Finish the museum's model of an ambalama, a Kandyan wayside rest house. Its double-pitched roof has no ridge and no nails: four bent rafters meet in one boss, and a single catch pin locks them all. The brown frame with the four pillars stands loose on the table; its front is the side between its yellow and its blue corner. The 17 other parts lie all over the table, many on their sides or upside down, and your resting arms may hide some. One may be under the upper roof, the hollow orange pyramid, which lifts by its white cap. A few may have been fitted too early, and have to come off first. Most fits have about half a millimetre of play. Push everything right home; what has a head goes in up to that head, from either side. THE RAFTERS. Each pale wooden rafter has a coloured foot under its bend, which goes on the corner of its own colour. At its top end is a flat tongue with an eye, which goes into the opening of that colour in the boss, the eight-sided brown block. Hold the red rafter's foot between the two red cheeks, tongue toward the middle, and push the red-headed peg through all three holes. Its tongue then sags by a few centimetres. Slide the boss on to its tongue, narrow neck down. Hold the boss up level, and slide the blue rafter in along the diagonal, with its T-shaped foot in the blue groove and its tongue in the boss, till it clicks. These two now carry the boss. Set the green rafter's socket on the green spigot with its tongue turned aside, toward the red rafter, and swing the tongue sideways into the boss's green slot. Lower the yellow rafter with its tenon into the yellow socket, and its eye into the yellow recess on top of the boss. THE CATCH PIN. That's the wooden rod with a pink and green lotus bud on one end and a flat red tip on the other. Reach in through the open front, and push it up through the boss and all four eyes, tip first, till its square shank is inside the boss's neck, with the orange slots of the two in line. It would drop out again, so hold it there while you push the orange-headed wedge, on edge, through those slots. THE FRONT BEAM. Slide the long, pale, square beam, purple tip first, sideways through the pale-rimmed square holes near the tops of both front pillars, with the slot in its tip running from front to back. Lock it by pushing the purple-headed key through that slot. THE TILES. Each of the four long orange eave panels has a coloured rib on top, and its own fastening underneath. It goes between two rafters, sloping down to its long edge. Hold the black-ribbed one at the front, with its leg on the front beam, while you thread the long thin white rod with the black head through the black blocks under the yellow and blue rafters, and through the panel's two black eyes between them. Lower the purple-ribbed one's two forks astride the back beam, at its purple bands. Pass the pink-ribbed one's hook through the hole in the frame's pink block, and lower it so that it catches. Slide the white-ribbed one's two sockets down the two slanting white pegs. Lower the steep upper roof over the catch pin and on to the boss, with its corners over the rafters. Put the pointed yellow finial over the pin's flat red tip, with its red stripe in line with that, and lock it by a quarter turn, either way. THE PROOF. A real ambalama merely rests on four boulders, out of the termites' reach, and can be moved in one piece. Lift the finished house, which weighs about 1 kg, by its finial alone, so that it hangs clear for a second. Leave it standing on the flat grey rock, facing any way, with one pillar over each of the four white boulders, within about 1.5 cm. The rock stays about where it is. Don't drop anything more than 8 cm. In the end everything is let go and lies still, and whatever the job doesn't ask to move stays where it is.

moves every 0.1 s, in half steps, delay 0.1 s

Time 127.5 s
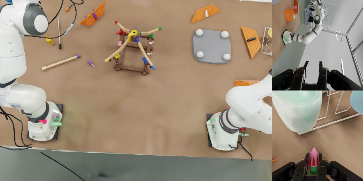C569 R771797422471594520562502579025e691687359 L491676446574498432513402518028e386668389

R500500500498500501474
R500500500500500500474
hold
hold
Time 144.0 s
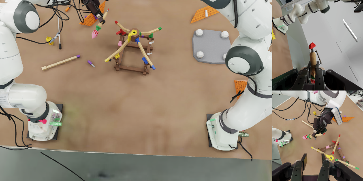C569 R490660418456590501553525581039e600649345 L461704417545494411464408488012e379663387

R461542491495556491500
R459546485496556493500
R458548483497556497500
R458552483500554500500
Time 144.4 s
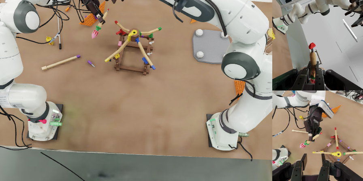C569 R481669415464592513582525551039e596649341 L461704417545494411464408488012e379663387

R458554480503552503500
R456554474504550507500
R457556473505550509500
R457558473505548509500
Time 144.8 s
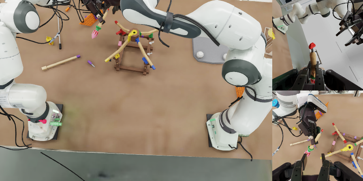C569 R471679411467591524594528520039e594647336 L461704416545494411464408488012e379663387

R455556470505544512500
R455558470506542516500
R457562470507540518500
R465556470507532515500
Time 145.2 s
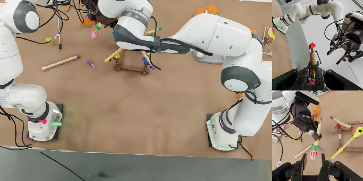C569 R460693403469587538591539485039e590647331 L461704416545494411464408488012e379663387

R470548473506526513500
R481532487503520510500
R486522493504512507500
R496508498503506503500
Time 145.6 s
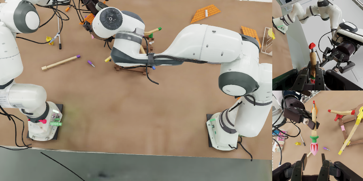C569 R454703397468583546583547471039e588648328 L461704416545494411464408488012e379663387

hold
R504498505
R504496505
R503498503
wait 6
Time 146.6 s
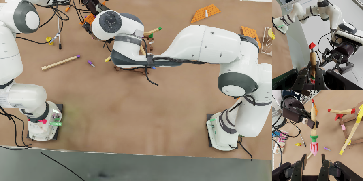C569 R453703398469583547582548470039e587649328 L461704416545494411464408488012e379663387

hold
R495514512
R489530525
R488526520
R488522517
R493516514
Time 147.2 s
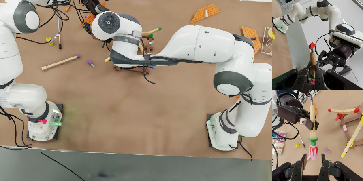C569 R452708401469583547582548470039e585651330 L461704416545494411464408488012e379663387

R491520518
R487520516
R490512510
R494510508
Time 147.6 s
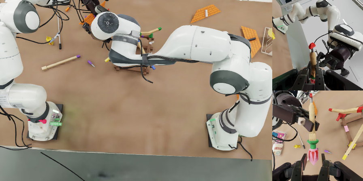C569 R451712404469583547582548470039e583653331 L461704416545494411464408488012e379663387

R494512508
R495508507
R494508505
R494508508
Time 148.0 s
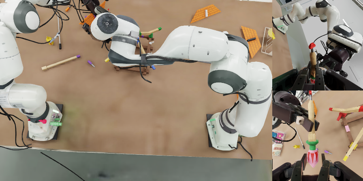C569 R450714405469583547582548470039e582654332 L461704416545494411464408488012e379663387

R494510508
R495506507501500502460
R497500503501500502460
R499498498500500500463
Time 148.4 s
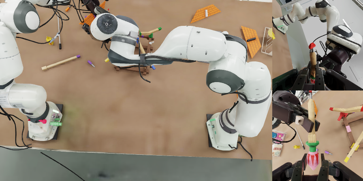C569 R449716406469582547582548470031e581655333 L461704416545494411464408488012e379663387

R500500500500500500473
R500500500500500500474
R500500500500500500474
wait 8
L500500500500500500514
L500500500500500500514
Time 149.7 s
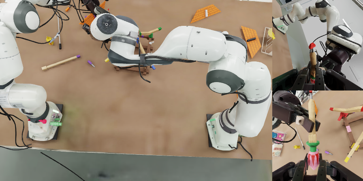C569 R449716406469582547582548470026e581655333 L461704416545494411464408488012e379663387

L500500500500500500514
L500500500500500500506
hold
hold
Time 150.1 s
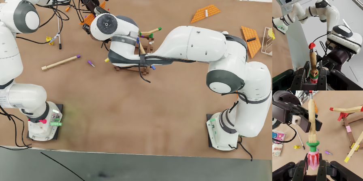C569 R449716406469582547582548470026e581655333 L461704417545494411464408488026e378664388

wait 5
L491502520
L481504539
L468504562
L463506569
L470504561
